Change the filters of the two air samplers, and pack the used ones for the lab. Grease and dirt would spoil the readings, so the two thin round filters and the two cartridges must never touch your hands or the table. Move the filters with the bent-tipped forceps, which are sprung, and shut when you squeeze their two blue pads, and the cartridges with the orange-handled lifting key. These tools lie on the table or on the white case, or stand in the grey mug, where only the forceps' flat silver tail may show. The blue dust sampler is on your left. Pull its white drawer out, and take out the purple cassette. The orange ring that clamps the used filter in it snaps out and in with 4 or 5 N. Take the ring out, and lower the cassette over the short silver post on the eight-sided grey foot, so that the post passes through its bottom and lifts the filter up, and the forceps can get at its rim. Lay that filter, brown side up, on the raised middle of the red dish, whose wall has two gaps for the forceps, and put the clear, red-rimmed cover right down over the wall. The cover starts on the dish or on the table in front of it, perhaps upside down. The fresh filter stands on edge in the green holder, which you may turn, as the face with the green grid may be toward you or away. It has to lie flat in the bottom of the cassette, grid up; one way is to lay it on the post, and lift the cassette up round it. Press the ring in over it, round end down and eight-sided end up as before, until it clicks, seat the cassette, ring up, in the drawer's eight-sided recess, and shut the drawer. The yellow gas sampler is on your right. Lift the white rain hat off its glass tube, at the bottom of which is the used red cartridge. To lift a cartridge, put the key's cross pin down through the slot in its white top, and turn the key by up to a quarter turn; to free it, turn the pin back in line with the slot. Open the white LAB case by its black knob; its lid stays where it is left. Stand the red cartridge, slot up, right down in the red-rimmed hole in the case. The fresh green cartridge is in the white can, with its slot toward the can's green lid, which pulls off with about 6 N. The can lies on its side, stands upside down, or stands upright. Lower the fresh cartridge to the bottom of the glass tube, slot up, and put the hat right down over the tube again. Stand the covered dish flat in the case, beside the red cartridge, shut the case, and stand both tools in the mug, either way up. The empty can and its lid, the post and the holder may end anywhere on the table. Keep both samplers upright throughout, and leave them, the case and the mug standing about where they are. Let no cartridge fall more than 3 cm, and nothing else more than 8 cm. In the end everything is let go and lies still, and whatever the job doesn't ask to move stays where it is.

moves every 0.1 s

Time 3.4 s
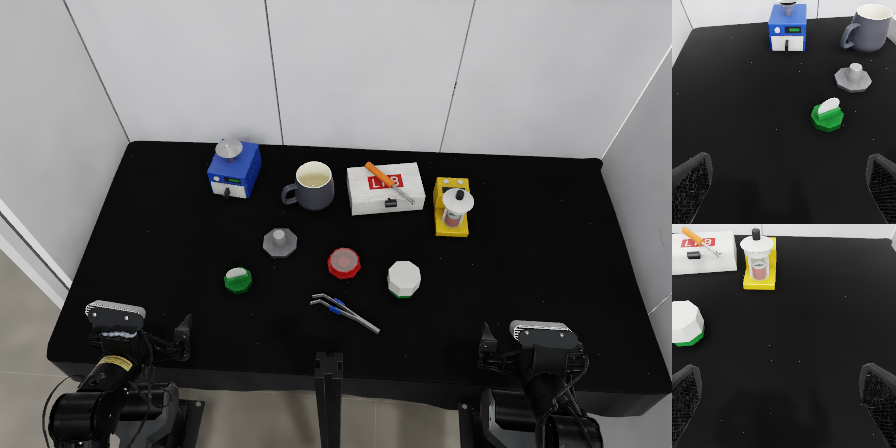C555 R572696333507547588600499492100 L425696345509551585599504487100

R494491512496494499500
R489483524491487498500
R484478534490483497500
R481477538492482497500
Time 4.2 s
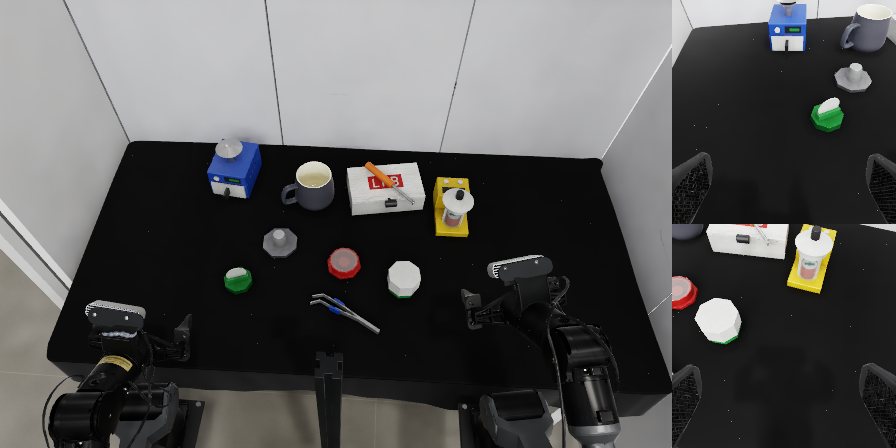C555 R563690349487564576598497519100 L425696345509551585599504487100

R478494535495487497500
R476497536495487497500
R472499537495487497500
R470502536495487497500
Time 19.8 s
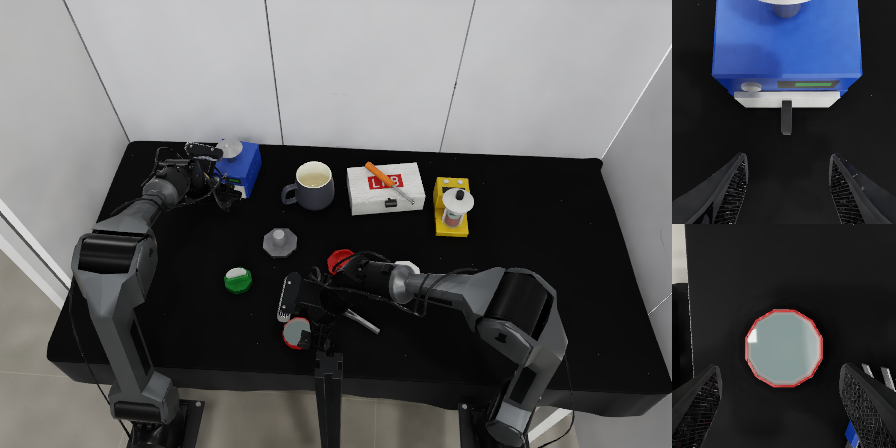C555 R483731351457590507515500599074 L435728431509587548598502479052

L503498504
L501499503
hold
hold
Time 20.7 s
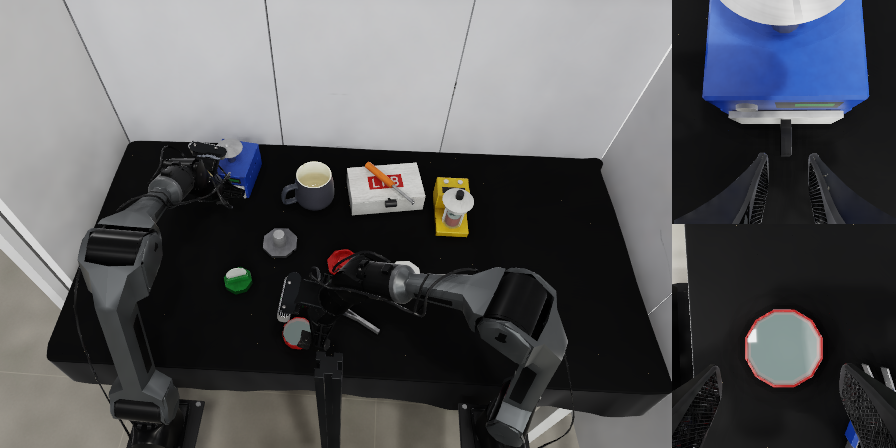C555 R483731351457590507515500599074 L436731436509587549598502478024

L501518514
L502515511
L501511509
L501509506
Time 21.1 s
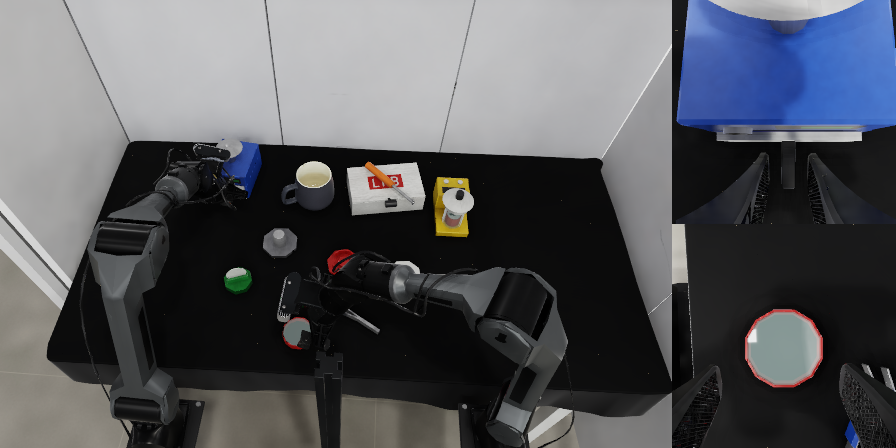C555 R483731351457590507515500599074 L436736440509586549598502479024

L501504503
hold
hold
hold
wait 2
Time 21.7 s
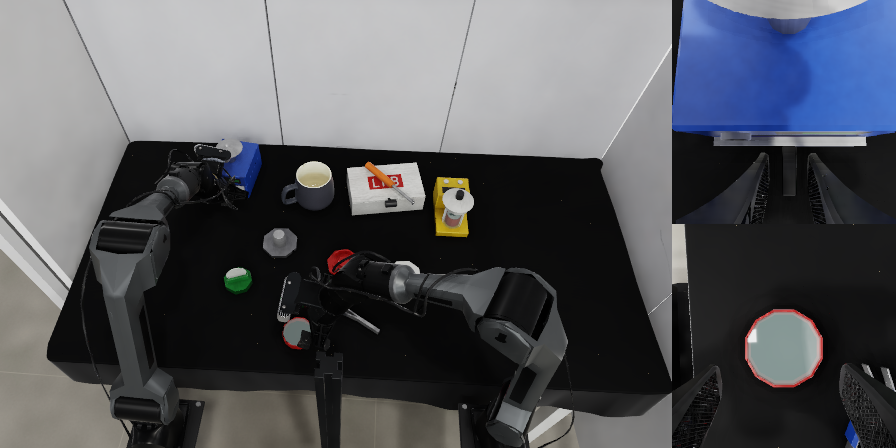C555 R483731351457590507515500599074 L436738440509586550598502479024

L500500500500500499477
L500500500500500500477
L500500500500500500492
L500500500500500500493
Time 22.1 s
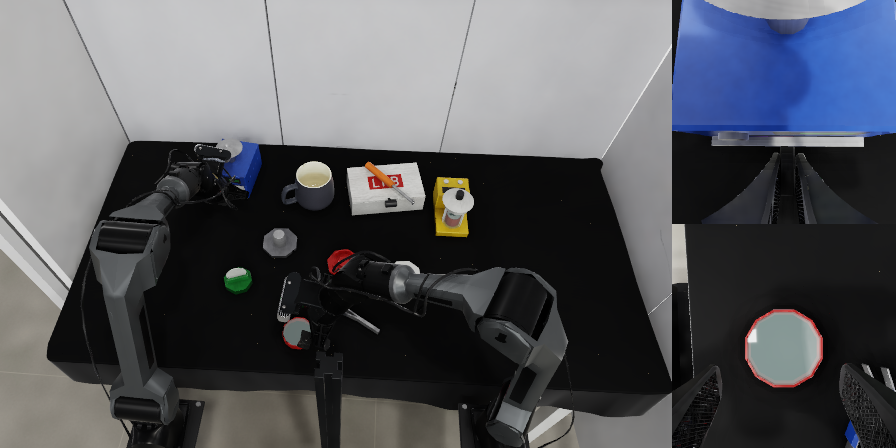C555 R483731351457590507515500599074 L436738440509586550598502479008

L499500500500500500493
L499500500500500500493
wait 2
L496500486
L493501472
L491502462
L491502462
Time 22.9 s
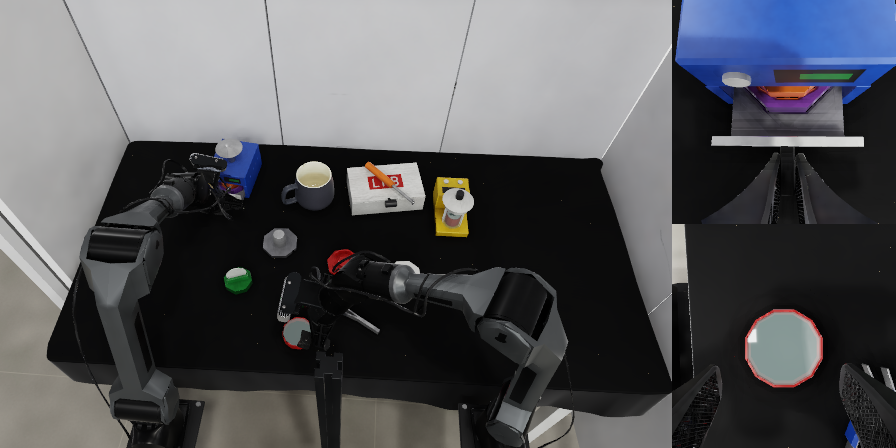C555 R483731351457590507515500599074 L435738432510586550598501479008

L493501471
L494501476
L495501479
L495501480
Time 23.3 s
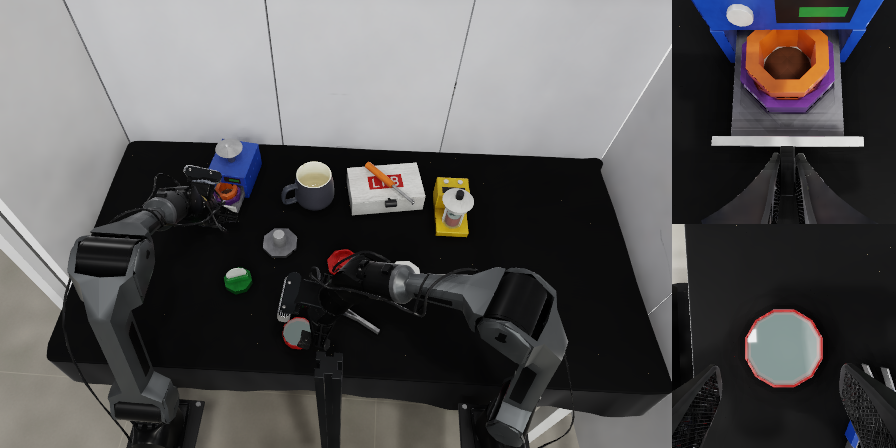C555 R483731351457590507515500599074 L433738425510586550598501479008

L496501483
L496501485
L496501487
L497501490
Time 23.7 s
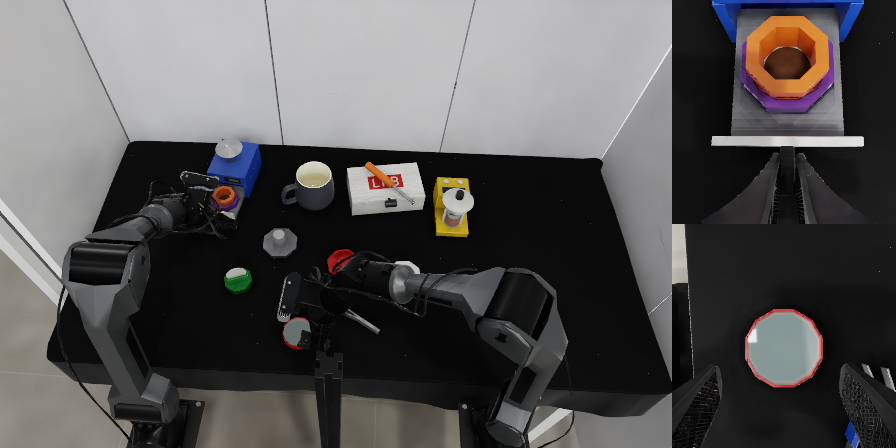C555 R483731351457590507515500599074 L432738421510586550598501479008

L498501491
L497501490
L497501488
L497501491
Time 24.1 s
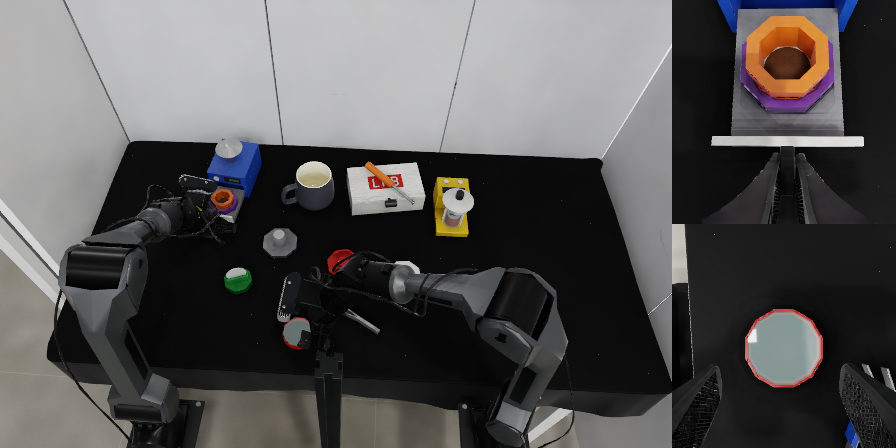C555 R483731351457590507515500599074 L432738419510586550598501478008

L498501494
L499501496
L499501496
L499501496
L498501496
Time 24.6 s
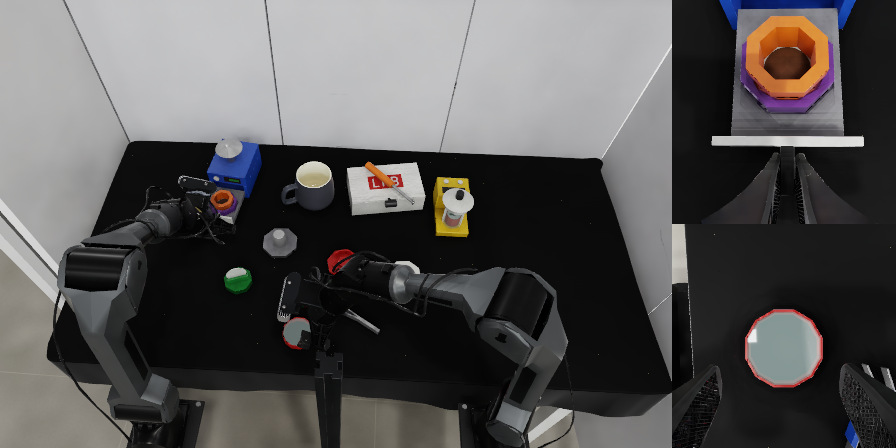C555 R483731351457590507515500599074 L431738418510586550598501478008

L499501497
L499500498499500500515
L500500498499500500515
L500500498499500500511
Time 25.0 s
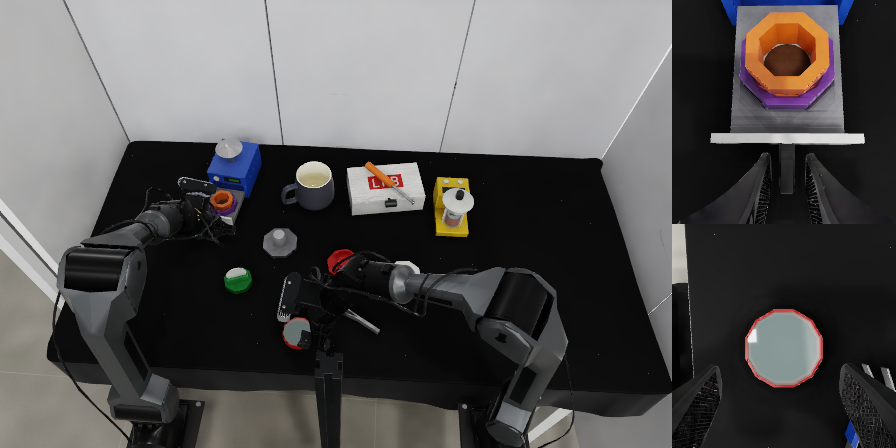C555 R483731351457590507515500599074 L431738417510586550598501479021

hold
hold
hold
hold
hold
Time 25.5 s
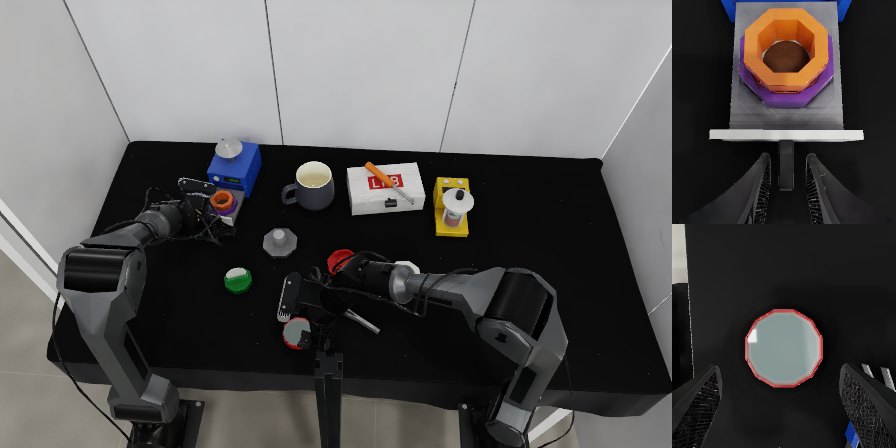C555 R483731351457590507515500599074 L431738417510586549598501478022

hold
hold
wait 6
L500485499
L500469498
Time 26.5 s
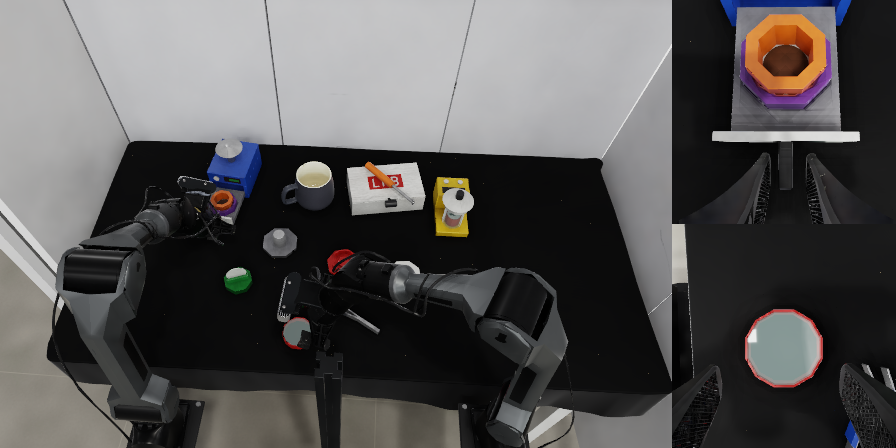C555 R483731351457590507515500599074 L432735417510586549598501478022

L502464508502500499540
L504469519505500499540
L505476525506500499540
L506478527507500499532
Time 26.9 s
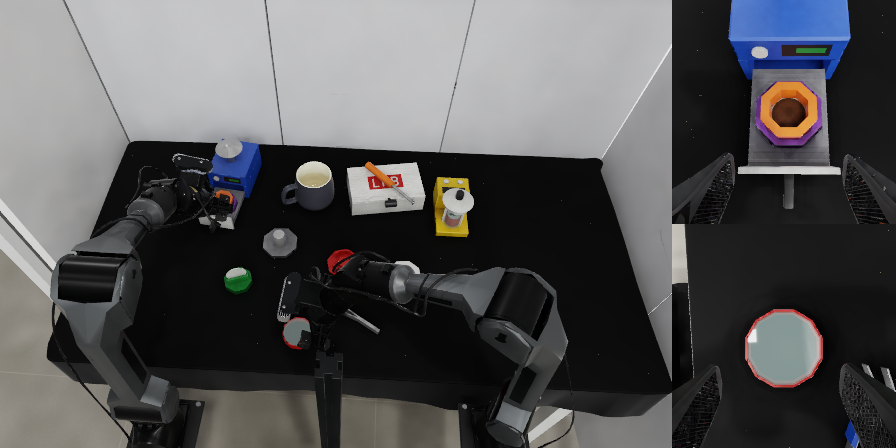C555 R483731351457590507515500599074 L432724423511583555598501479069

L504490518503500499519
L504500508500501500506
L503507501
L502508500
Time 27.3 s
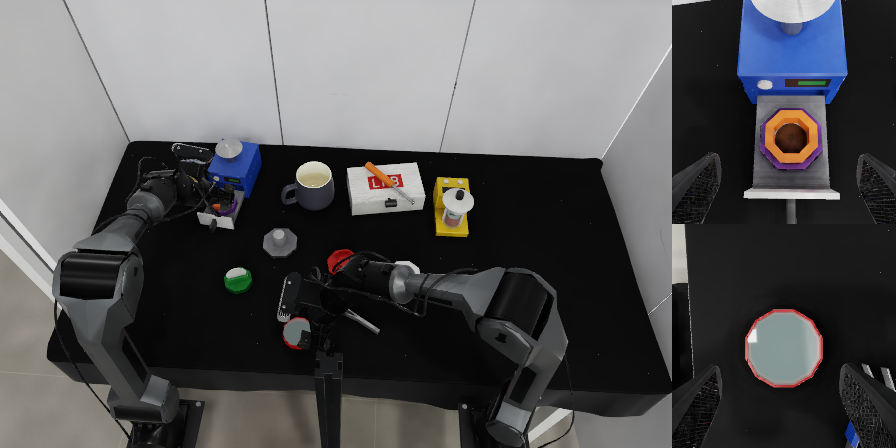C555 R483731351457590507515500599074 L433720427511581558598502479088

L503508500
L502507500
L502506500
L502503500
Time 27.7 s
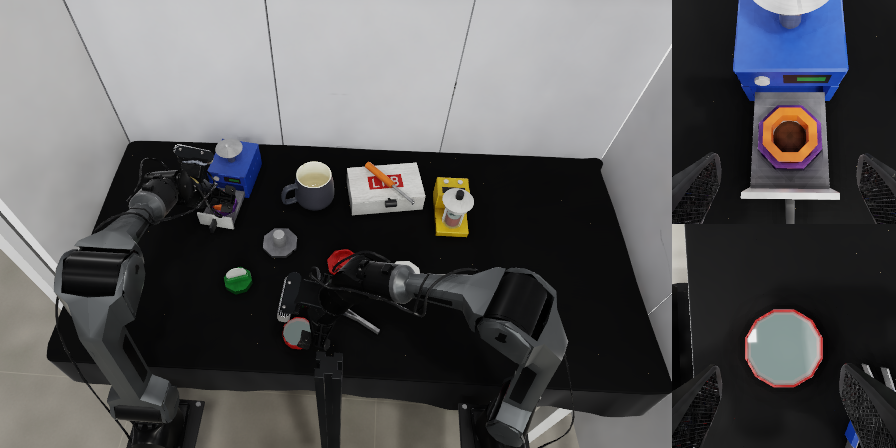C555 R483731351457590507515500599074 L433721427511581557598501479088

L501502500
hold
hold
hold
L502512509500500500474
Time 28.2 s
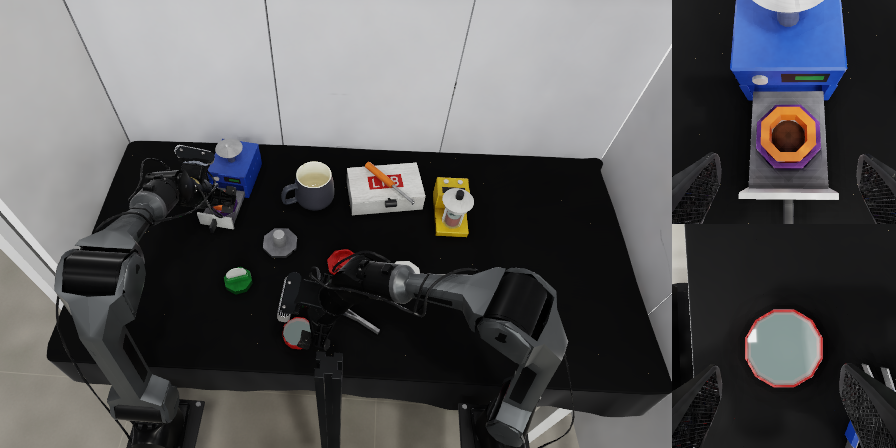C555 R483731351457590507515500599074 L433722427512582557598501478088

L504524518501500500474
L504524519501500500487
L503519517
L503513516
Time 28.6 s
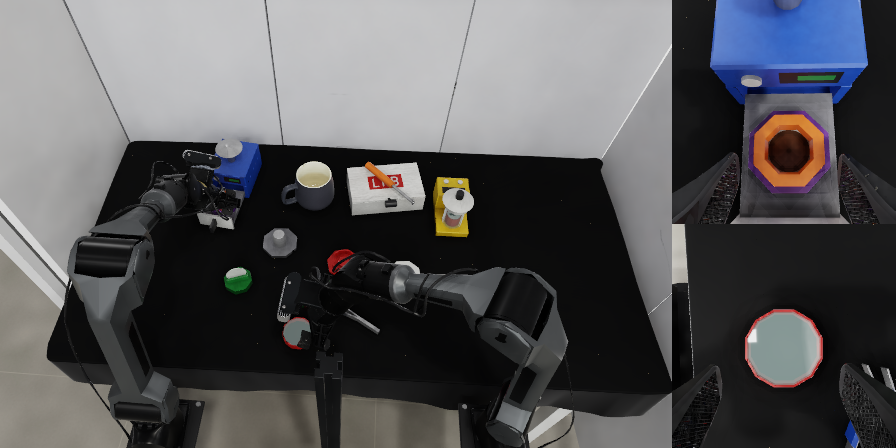C555 R483731351457590507515500599074 L434730431511583555597502478063

L503508513
L503505510
L502502506
L502499505
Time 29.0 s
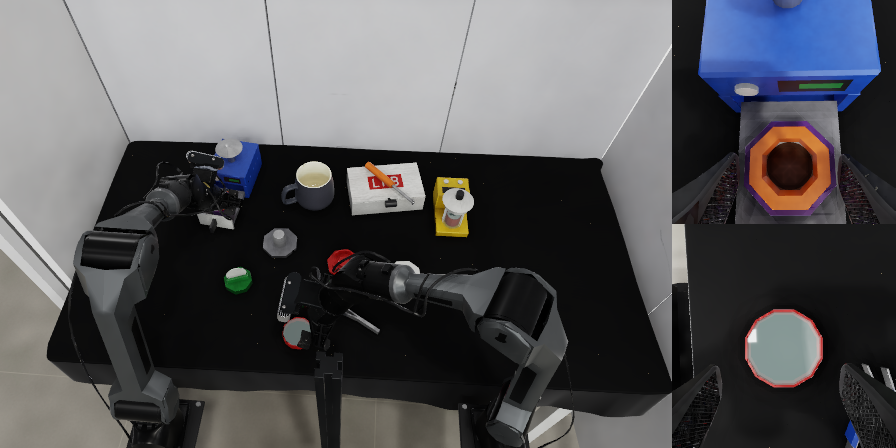C555 R483731351457590507515500599074 L435734434511583555597502477063

L501497504
L501497503
L501497503
L501497503
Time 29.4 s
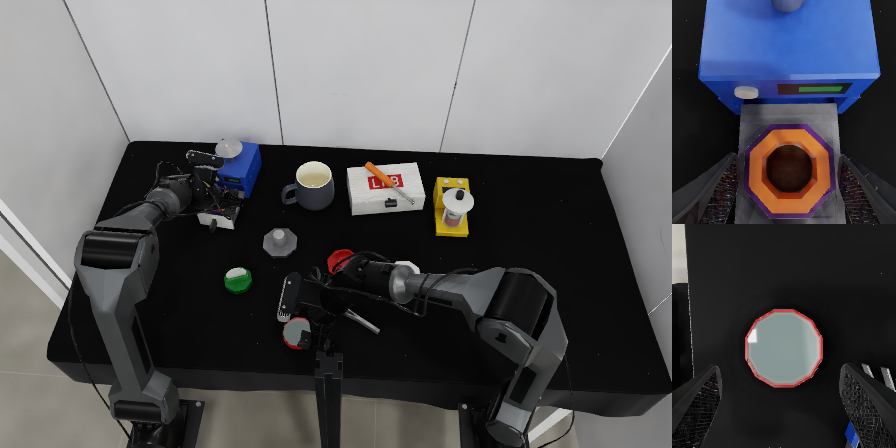C555 R483731351457590507515500599074 L435733434511582556597502478063

L501498502501499499478
L501498501501500499478
L500499500501500499489
L500500500500500500494
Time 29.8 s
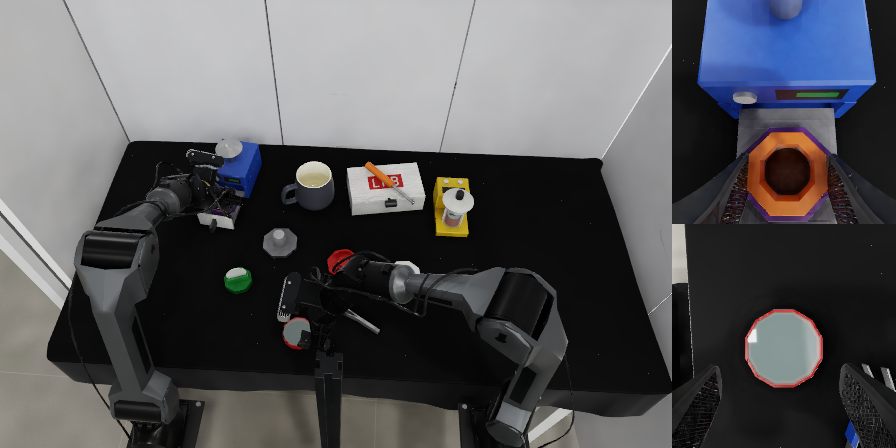C555 R483731351457590507515500599074 L435733435512582557597501478047

L499500500500500500494
L499500500500499500494
L499500500500500500504
hold
L499492499
L499483499
L499469499
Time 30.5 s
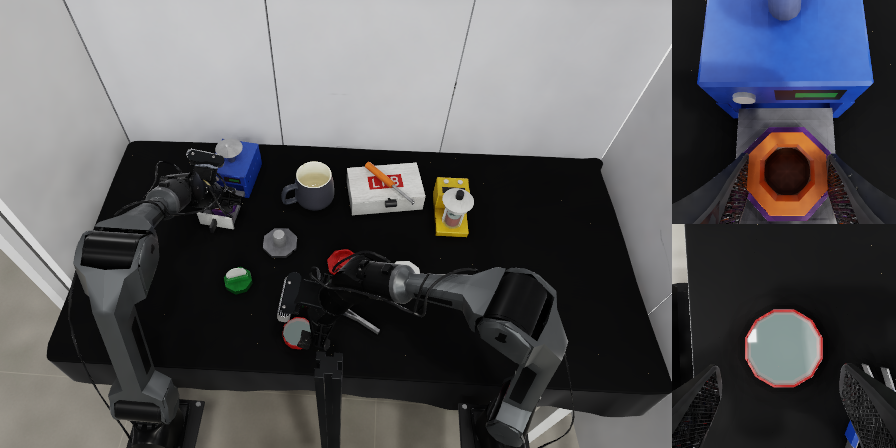C555 R483731351457590507515500599074 L436732435512582556597501478047

L499456499
L498462499
L507476489501507501500
L517489480500515502500
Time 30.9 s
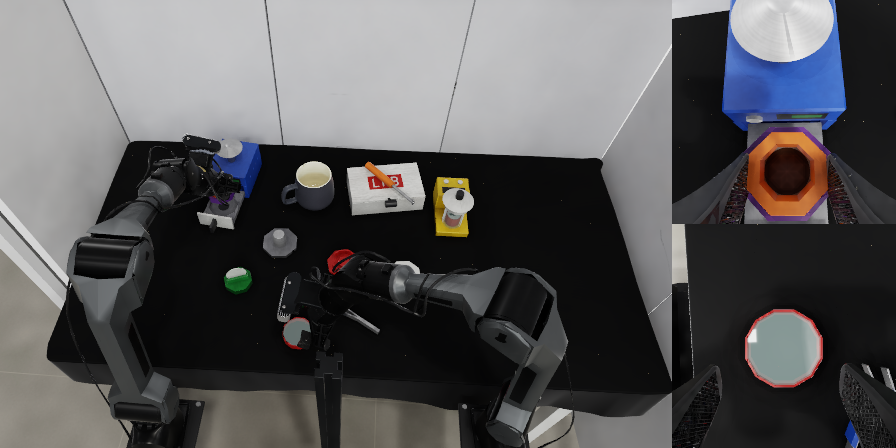C555 R483731351457590507515500599074 L436721434514581557597502474047

L524495474500521502500
L529496471500524501500
L531496470500524501500
L532495470500524501500
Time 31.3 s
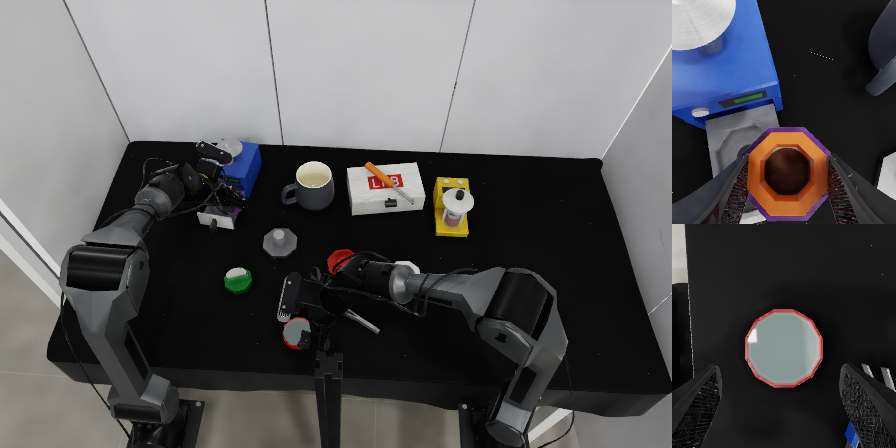C555 R483731351457590507515500599074 L443721427525581553589503454047

L532495470500524501500
L531496470500525501500
R500494514501498505508 L530496471500524501500
R499489528501495510508 L529496471500523501500
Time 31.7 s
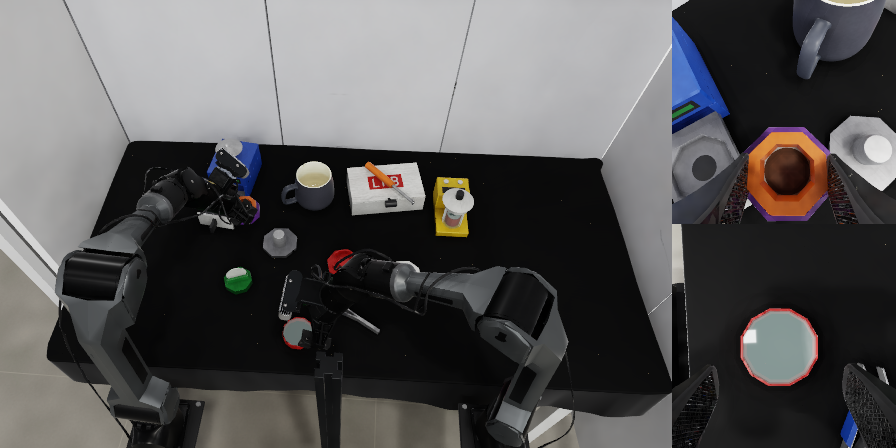C555 R483731351457590507515500599078 L453720419536581546574505433047

R498488528502495511500 L523496477499518500500
R496486531502494512507 L521496477499517500500
R497485535502493513507 L522496476499517500500
R497487533502493512500 L521496477499516500500
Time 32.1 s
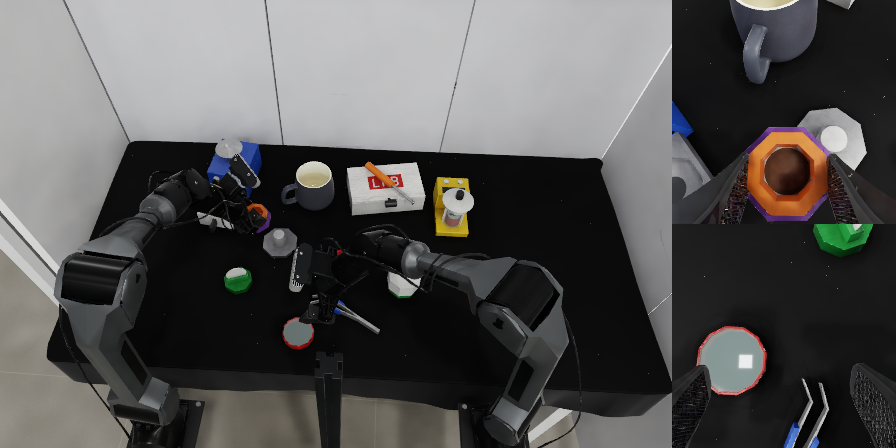C555 R483725363444583506509499600088 L459720412543582539560506420047

R498490532501492512508 L522496476499517500500
R498490532500491513507 L522496476499518500500
R498491530500491512500 L521496477499517499500
R499489532500491513500 L522496476499517499500
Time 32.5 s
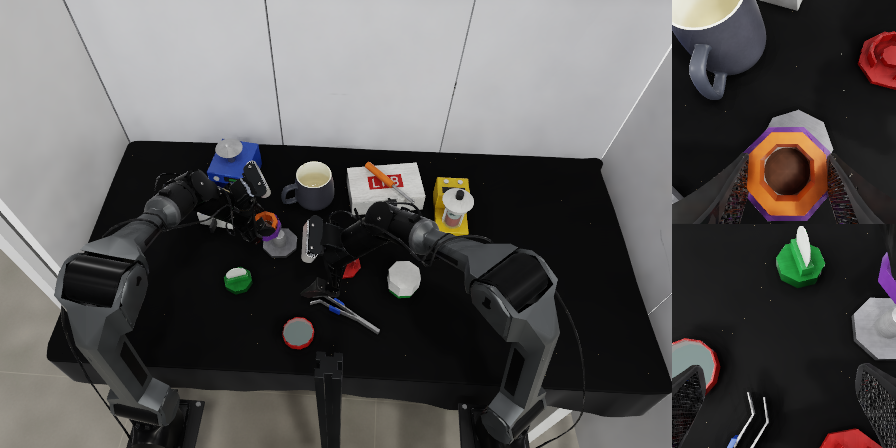C555 R483720377431573503501497600095 L466719406549582529543507410047

R498489532500491512500 L522495476499517499500
R498490530500492512500 L521495477499516500500
R498494518499494508500 L515495483499511499500
R499496514499495507500 L513494485499510499500
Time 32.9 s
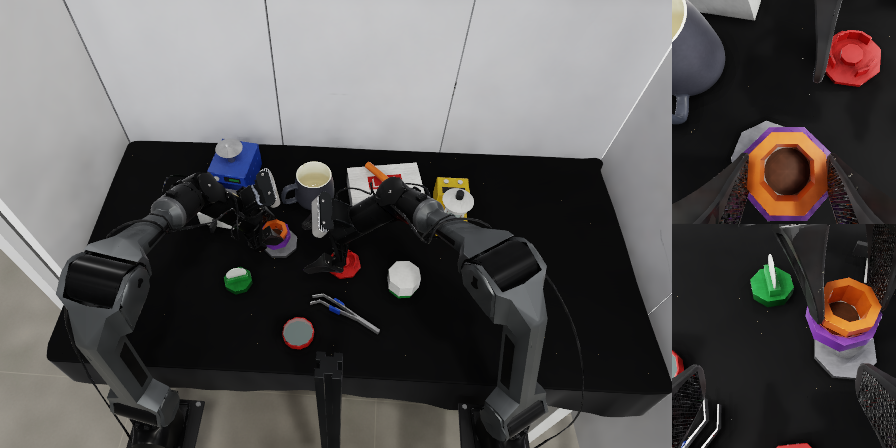C555 R483716387423564499495495600095 L471720400552583522530507405047

R499496513498495506500 L512493487500509499500
R498496513499495506500 L512493487500509499500
R499497512499496506500 L511494487500508499500
R499499509499497505500 L510494489499507499500
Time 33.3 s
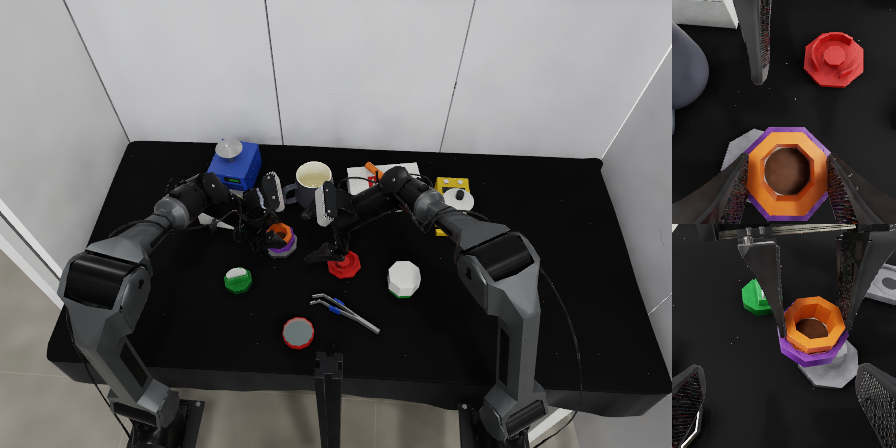C555 R483714391420560497492494599095 L473719398553583519523507403047

R499499507498497505500 L509494490499506499500
R499499506498497504500 L508494491499506499500
R499499506498497504500 L507495491499506499500
R499499506498498504500 L507495491499506499500
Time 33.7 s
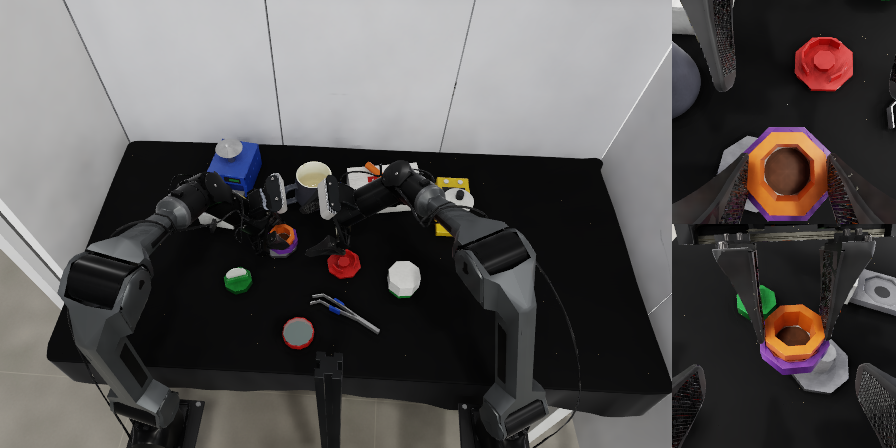C555 R483713394417556495489494599095 L475719396554583516518508402047

R498501504498498503500 L507496491499505499500
R499502502 L506496492499504499500
R499502500 L504496494499503499500
R499503499 L503496494499503499500
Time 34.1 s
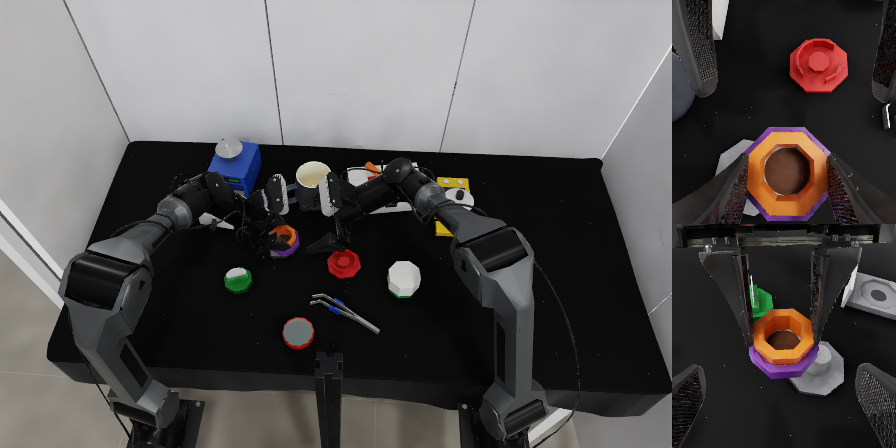C555 R483712395417555494489494599095 L476719396554583516516508402047

R499503499 L503496494499503499500
R499503499 L503496495
R499502499 L503497496
L502497497
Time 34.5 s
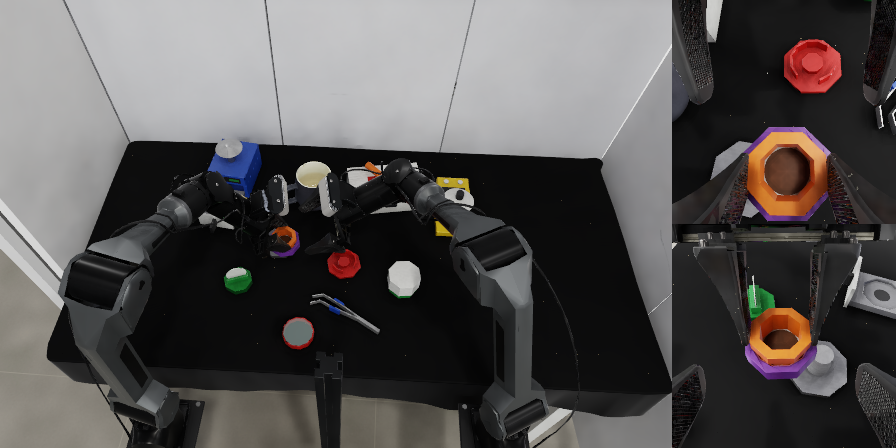C555 R482713395416554493488495599095 L476718394555583514514507401047

L502498498
L501498499
hold
hold
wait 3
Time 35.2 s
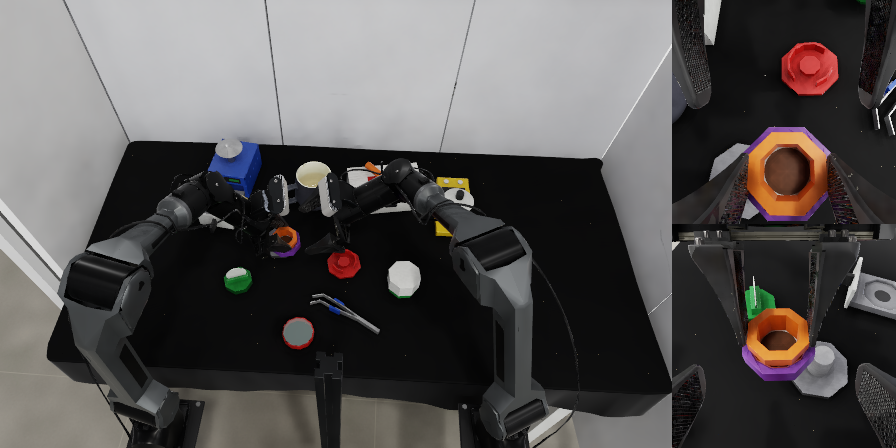C555 R482713395416554492488495599095 L476718394555582513514507401047

R487507497501500500478
R475515495502499500478
R471517495502499499490
R472516496
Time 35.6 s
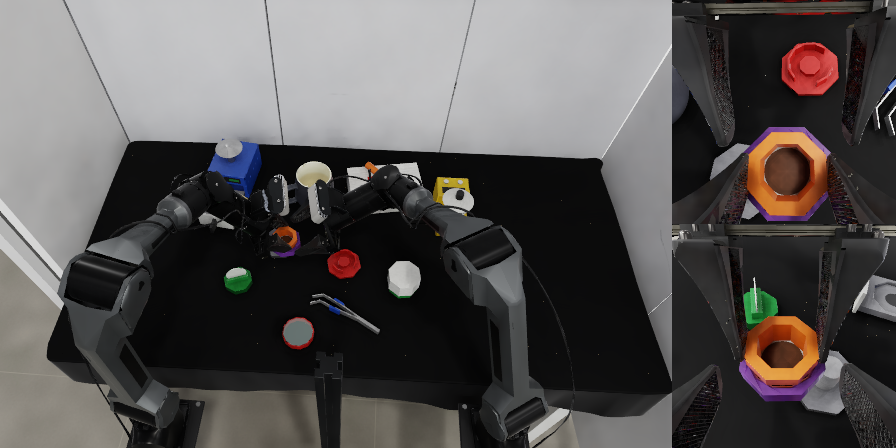C555 R476717394417555491486495599074 L476718394555582513514507401047

R477513498
R483509500 L500500500500499500490
R487506501 L500500500500499500504
R492503501
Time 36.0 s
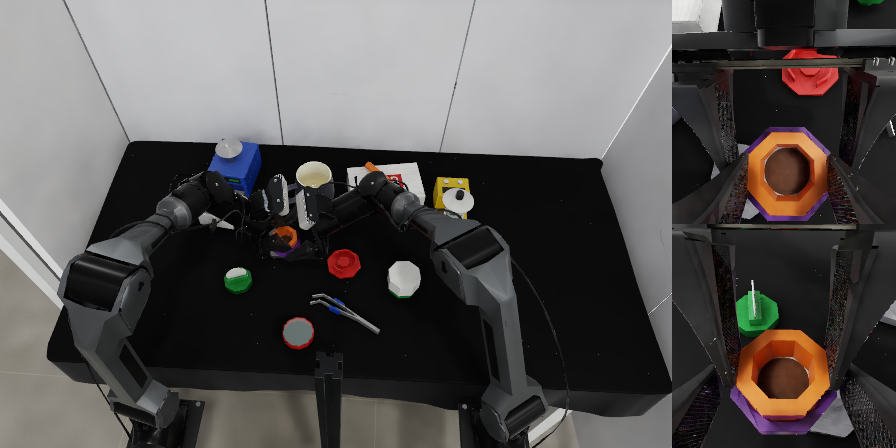C555 R472720393417555491486495599074 L476717394555582514514507401047

R495501501 L500501500500500500490
R496500501
R497500501 L500501500500500500504
R497500501
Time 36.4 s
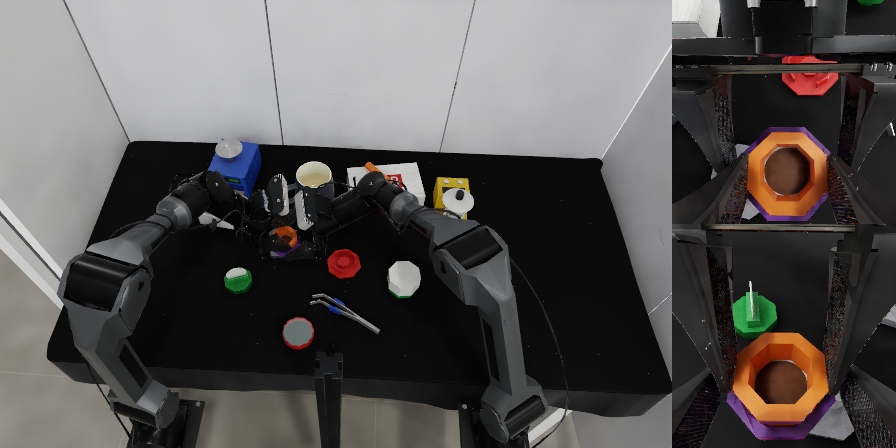C555 R471721393417555492486494599074 L476717394555582514514507401047

R498500500
R498500500500501500478 L500501499499500500490
R499500500500501500478 L500501500499500500504
R500500500500501500489
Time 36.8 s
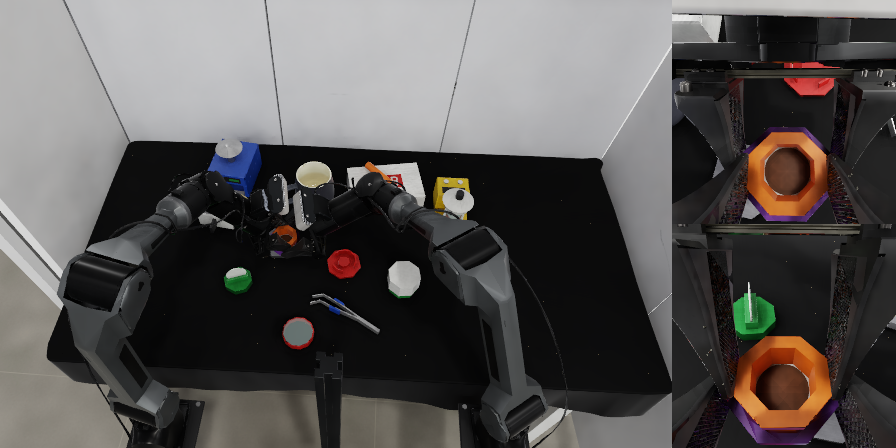C555 R470721393417555492487493599060 L476717394555582514514507401047

R500501500500501500492
R500500500500500500492 L500501499499500500490
R500500499500500500492
L500501499500500500504
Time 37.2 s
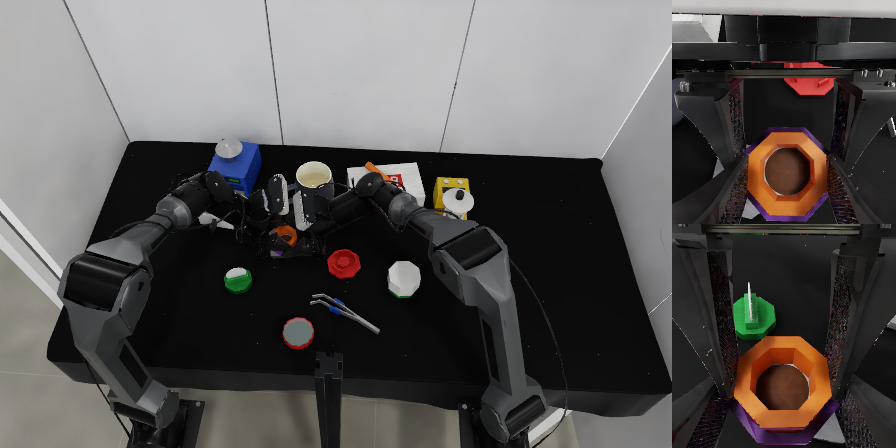C555 R470721393417555492487494599060 L476717394555582514514507401047

hold
L500497499
L500492498
L500485498500501500490
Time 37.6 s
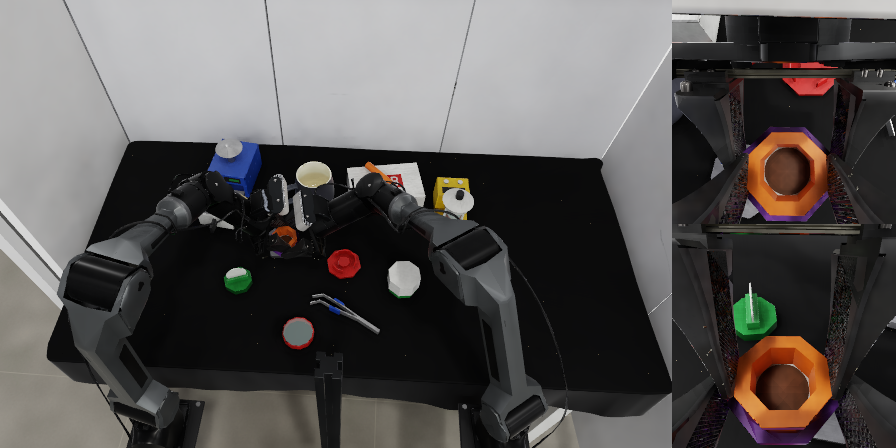C555 R470721393417555492487494599060 L476717394555582513514506401047

L500480498
L501477498501501500504
R502504501 L502480498
R502506501 L502480498
